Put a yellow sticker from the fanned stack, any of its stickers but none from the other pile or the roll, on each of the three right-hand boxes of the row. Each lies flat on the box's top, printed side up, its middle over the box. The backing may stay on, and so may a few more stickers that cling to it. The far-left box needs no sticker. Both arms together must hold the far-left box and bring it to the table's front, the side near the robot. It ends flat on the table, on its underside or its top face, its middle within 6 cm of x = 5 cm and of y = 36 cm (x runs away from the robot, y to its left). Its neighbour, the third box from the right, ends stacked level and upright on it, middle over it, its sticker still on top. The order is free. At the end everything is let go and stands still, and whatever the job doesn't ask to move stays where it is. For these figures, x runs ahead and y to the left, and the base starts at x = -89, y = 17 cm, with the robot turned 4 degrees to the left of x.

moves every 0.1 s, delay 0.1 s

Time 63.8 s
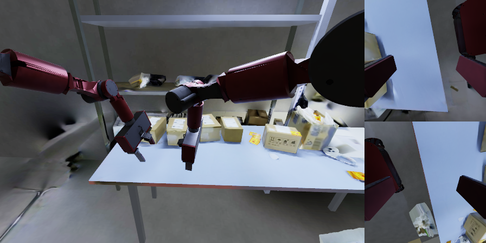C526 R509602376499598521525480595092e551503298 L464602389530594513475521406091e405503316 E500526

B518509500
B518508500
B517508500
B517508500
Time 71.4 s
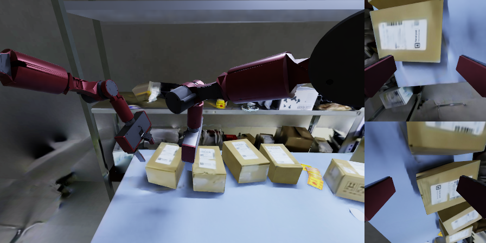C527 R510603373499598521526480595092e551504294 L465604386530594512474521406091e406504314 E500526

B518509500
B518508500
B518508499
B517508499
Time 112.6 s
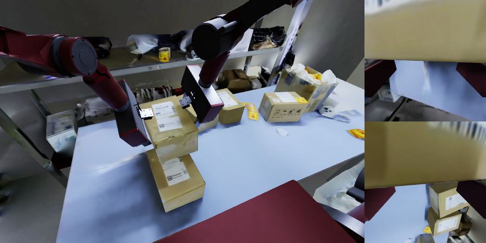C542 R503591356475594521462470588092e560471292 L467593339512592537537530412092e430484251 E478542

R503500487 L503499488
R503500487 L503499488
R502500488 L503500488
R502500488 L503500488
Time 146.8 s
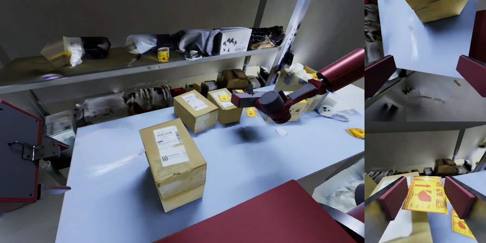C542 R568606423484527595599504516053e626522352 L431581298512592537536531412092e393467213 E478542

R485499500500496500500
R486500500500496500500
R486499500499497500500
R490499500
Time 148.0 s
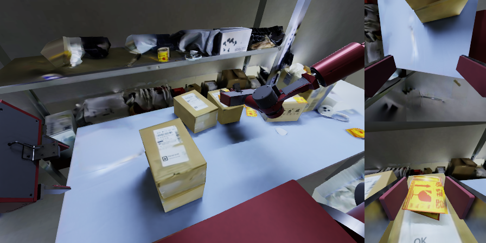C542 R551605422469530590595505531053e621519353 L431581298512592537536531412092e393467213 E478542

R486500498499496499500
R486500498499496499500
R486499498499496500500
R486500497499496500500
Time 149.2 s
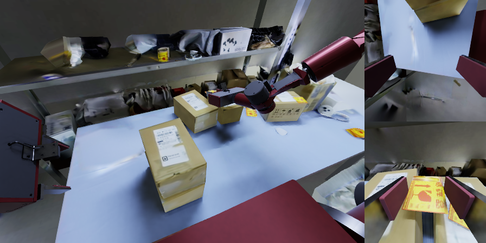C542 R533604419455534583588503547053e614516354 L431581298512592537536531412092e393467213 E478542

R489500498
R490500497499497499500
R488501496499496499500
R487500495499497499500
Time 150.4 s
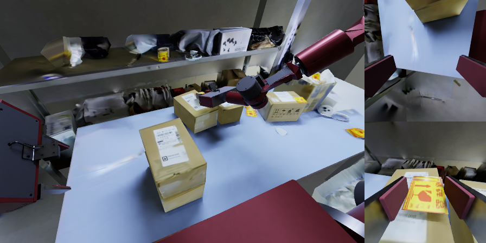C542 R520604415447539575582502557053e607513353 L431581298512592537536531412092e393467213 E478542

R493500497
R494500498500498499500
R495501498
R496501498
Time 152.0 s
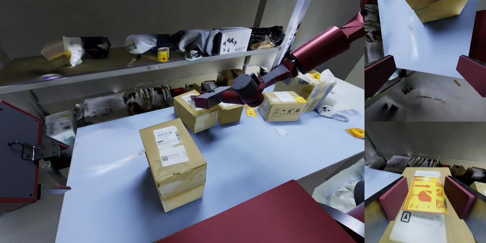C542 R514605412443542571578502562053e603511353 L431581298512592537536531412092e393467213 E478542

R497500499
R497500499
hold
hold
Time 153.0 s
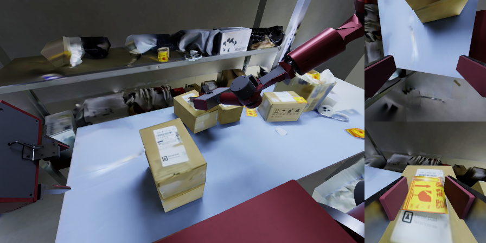C542 R513607411443542570578501563053e602512354 L431581298512592537536531412092e393467213 E478542

R500505500
R500506500
R500504500
R500501500500499500524
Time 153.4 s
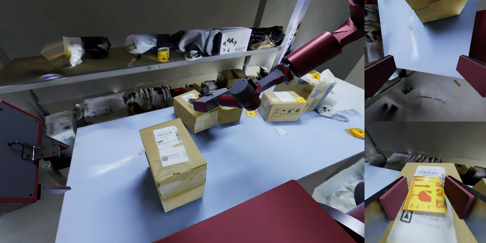C542 R513609411443542570577500563053e601514355 L431581298512592537536531412092e393467213 E478542

R500500499500499500524
R500500500500500500505
hold
hold
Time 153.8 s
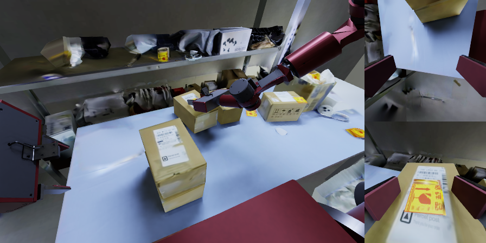C542 R512609411442542570577500564076e602514355 L431581298512592537536531412092e393467213 E478542

hold
R500494500
R500488500
R500486500
R500488500
R500494500
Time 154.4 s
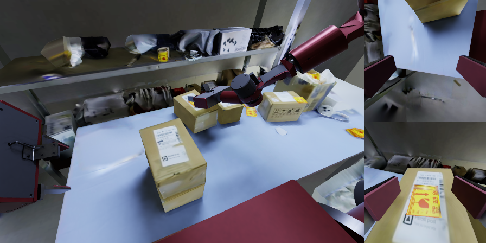C542 R513604412442542570577501563076e602511353 L431581298512592537536531412092e393467213 E478542

hold
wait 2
R505501502500501500500e503501500
R519503507501506501500e509505501
R536505513502511502500e515509503
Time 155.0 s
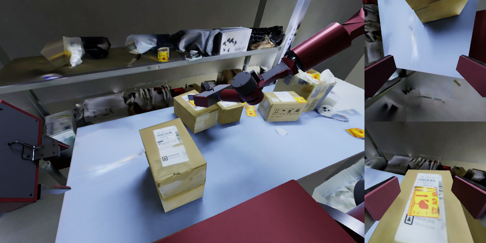C542 R514603412443541571578500562076e604510352 L431581298512592537536531412092e393467213 E478542

R553507516502516503500e522513503
R566509515503519503500e527516503
R576509512504521503500e529518502
R583509507505522503500e531519501
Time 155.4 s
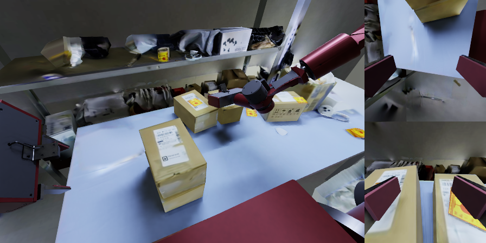C542 R539606419462536585591502541076e613515353 L431581298512592537536531412092e393467213 E478542

R585508500505523502500e532520499
R581506494505522501500e531519497
R575504490504519500500e528516496
R563503488504516500500e523513495
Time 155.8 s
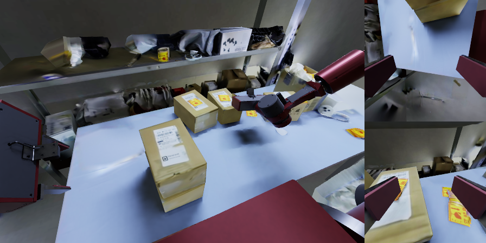C542 R574609419491528596600502509076e625523353 L431581298512592537536531412092e393467213 E478542

R547501489503512500500e517511497
R527501492502507500500e510506497
R510500497e504503499
hold
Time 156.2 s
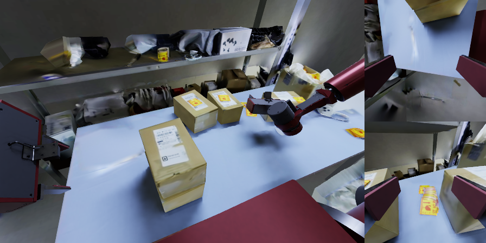C542 R591609415506524597600502494076e631527352 L431581298512592537536531412092e393467213 E478542

hold
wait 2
R502515504e491508508
R503548510499501499500e468529526
R501573510e452549535
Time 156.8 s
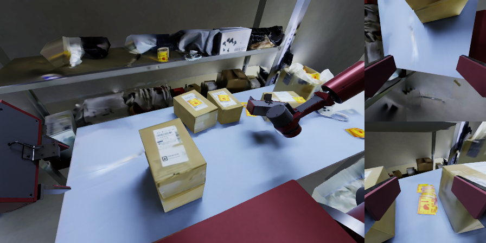C542 R593615416507524597600503492076e629531354 L431581298512592537536531412092e393467213 E478542

R498562505500499500500e461546526
R497528500e483522510
R498507498
hold
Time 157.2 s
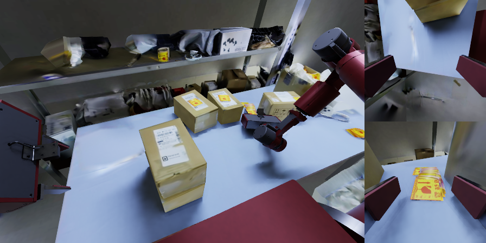C542 R592634418507524597600503492076e616544363 L431581298512592537536531412092e393467213 E478542

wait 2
R501500502
R501500504
R501500504499499500500e515502495
R501501504e519504494
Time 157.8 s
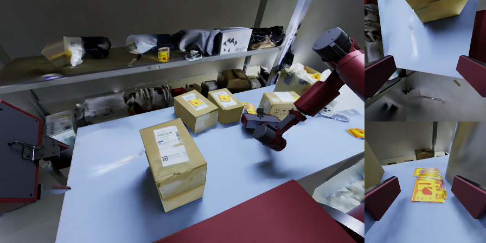C542 R592634419506525597600503493076e617544363 L431581298512592537536531412092e393467213 E478542

R503501504
R502500503
R501500502
R500501502e509505498
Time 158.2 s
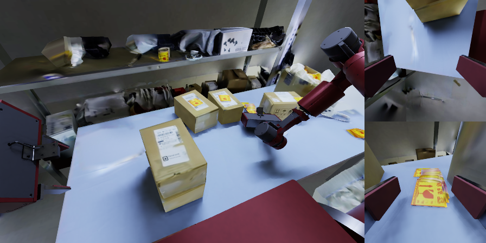C542 R592634421505525597600503494076e621545362 L431581298512592537536531412092e393467213 E478542

R500503501e510507498
R501504500
R500503500
R500503499
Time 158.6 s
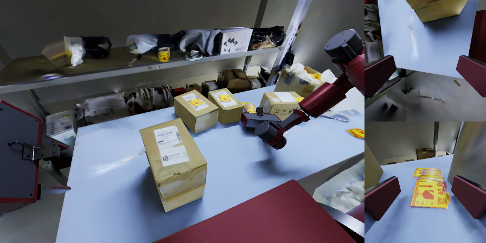C542 R592634421505525597600503494076e623546361 L431581298512592537536531412092e393467213 E478542

R500502500
R500502500
R500503500e506506499
R500503500e506507498
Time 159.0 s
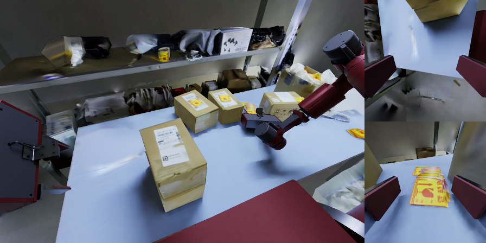C542 R592635421505525597600503494076e623547361 L431581298512592537536531412092e393467213 E478542

R501503500
R500502500
hold
hold
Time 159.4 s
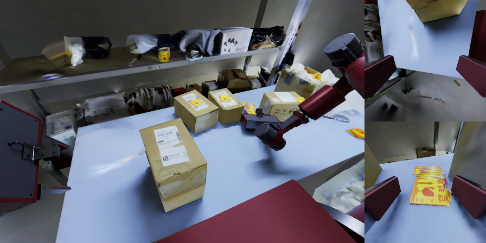C542 R592636421505525597600503494076e625549361 L431581298512592537536531412092e393467213 E478542

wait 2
R500502500
R500503500
R500503500
hold
R500500500501499500464
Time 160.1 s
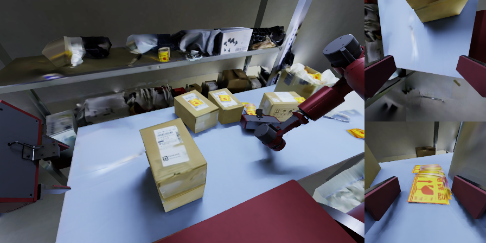C542 R593637421505525597600502494076e625550361 L431581298512592537536531412092e393467213 E478542

R500500500501499500464
R500501500500500500488
R500500500500500500488
R500500500500500500488
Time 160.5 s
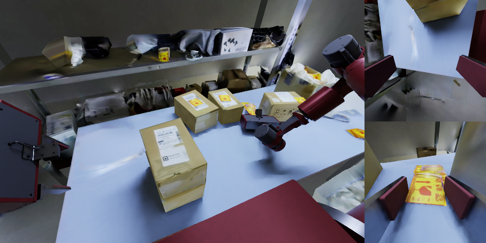C542 R592637421504524597600503495052e625550361 L431581298512592537536531412092e393467213 E478542

R500497500
R500493500
R500495500
hold
hold
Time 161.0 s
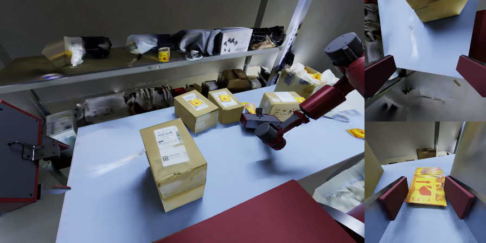C542 R592635421505524597600503495052e625548361 L431581298512592537536531412092e393467213 E478542

hold
R500495500500500499506
R500489500
R500489500
R500489500
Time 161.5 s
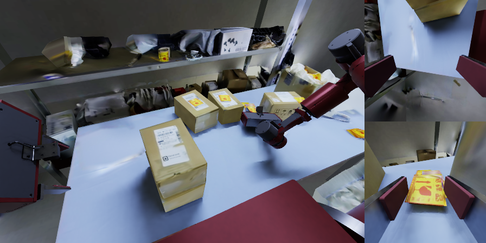C542 R592632421505524597600502495052e626546360 L431581298512592537536531412092e393467213 E478542

R500487500
R500486500
R500486500
R500486500
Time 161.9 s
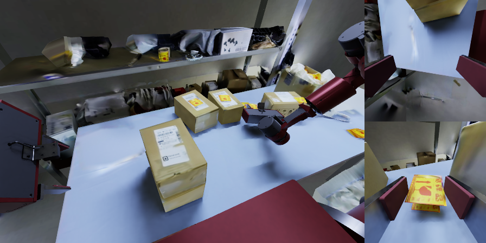C542 R592627421505524597600502495052e627542359 L431581298512592537536531412092e393467213 E478542

R500488501
R500488501
R500487500
R500486500
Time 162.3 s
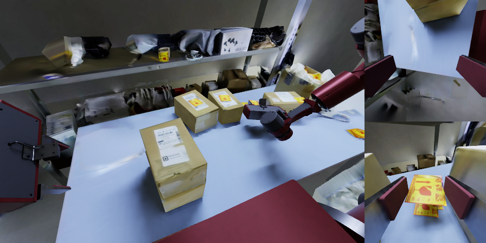C542 R592621421505524597600502495052e629536356 L431581298512592537536531412092e393467213 E478542

R500486500
R500486500
R500488500
R500488500
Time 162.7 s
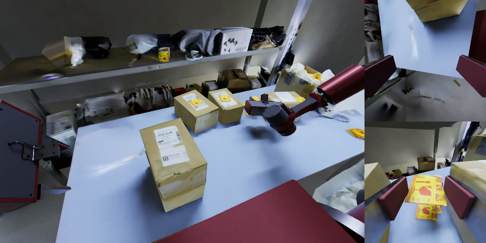C542 R592615421505524597600502495052e631531354 L431581298512592537536531412092e393467213 E478542

R500487500
R500487501
R500487500
R500486500
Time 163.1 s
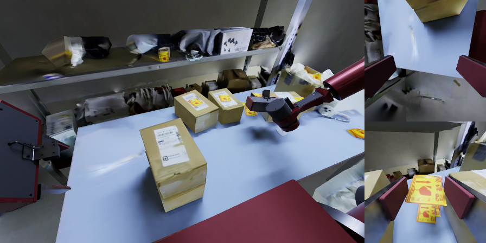C542 R592609421505524597600502495052e633527351 L431581298512592537536531412092e393467213 E478542

R499488500
R499494500
hold
hold
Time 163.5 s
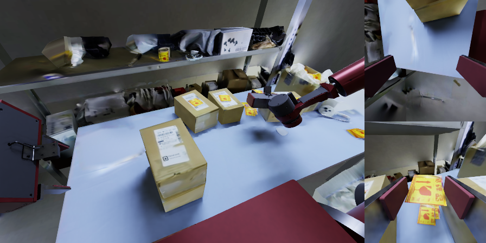C542 R592606421505524597600502495052e634524349 L431581298512592537536531412092e393467213 E478542

hold
R494499500500498501500
R488497499500496502500
R487496499500496502500
R487497499500497502500
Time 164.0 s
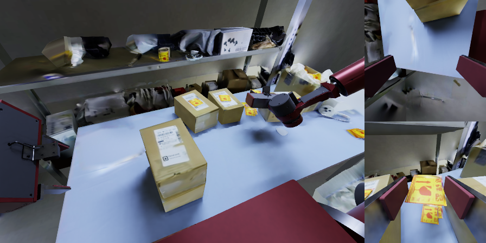C542 R589605421501524597600503498052e634523349 L431581298512592537536531412092e393467213 E478542

R490498499500498501500
R490498499500497501500
R487497499500496502500
R486497499501496502500
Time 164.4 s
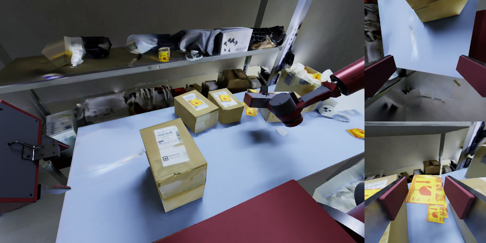C542 R585604420497525597600505502052e634523349 L431581298512592537536531412092e393467213 E478542

R486497499501496502500
R490498499
R490497499500497501500
R487496498500496501500
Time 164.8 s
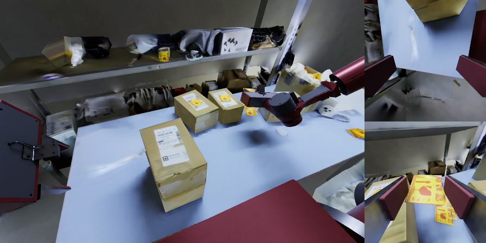C542 R580603420491524597599508507052e633522349 L431581298512592537536531412092e393467213 E478542

R486496498500496501500
R486497499500496502500
R490498499500497502500
R490497499500497501500
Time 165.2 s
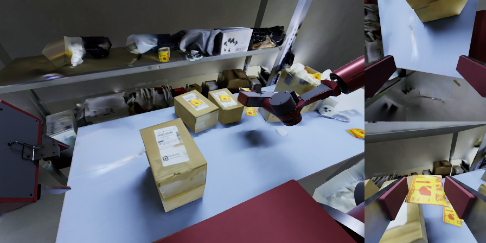C542 R574602419485524596599510513052e633522348 L431581298512592537536531412092e393467213 E478542

R487496499500497501500
R486496498500496502500
R486497498500496502500
R490497499500497501500
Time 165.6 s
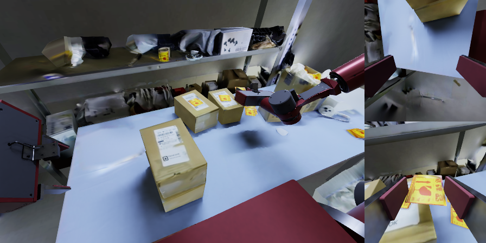C542 R569600418480524595598512518052e632521348 L431581298512592537536531412092e393467213 E478542

R491497498500497501500
R488496497501496501500
R487496497500496501500
R487497497500496501500
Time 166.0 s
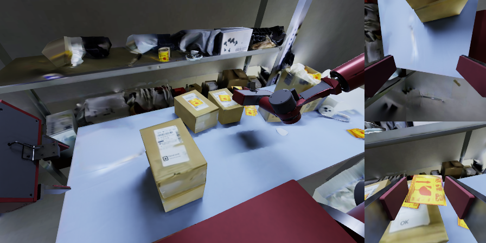C542 R564599417474523594596513523052e632520348 L431581298512592537536531412092e393467213 E478542

R490497498500497501500
R490497497500497501500
R488496496500496501500
R487496497500496501500
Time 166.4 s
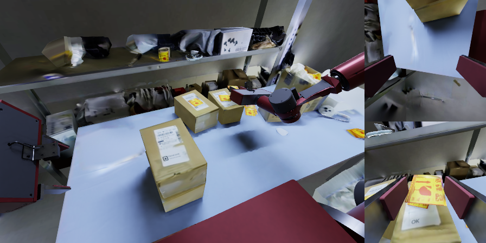C542 R560597416469523592595514528052e632519348 L431581298512592537536531412092e393467213 E478542

R486496497500496502500
R490498498500497501500
R491497497500497501500
R488496495500496501500
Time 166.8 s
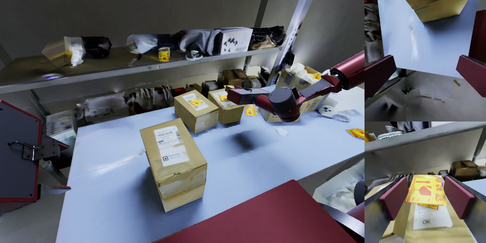C542 R554596415464522591593516533052e631519348 L431581298512592537536531412092e393467213 E478542

R487496495500496501500
R487496495500496501500
R491497497
R491497497500497501500
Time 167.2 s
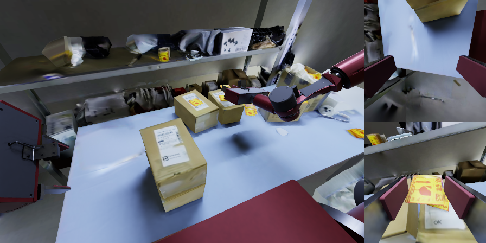C542 R549594413459522588591517538052e631518348 L431581298512592537536531412092e393467213 E478542

R488496495500496501500
R488496495501496501500
R487496495501496501500
R491498497
